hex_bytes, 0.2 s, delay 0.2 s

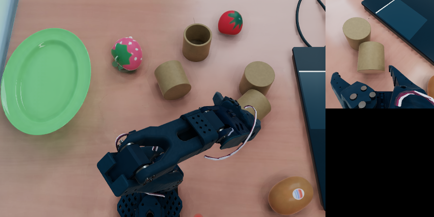R 154 583 278, 57 72 40, 67 -13 -73, 77. Camera 650, 0 89 45, 100 0 0

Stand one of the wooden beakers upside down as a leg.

80D8068377F28487FA4F9
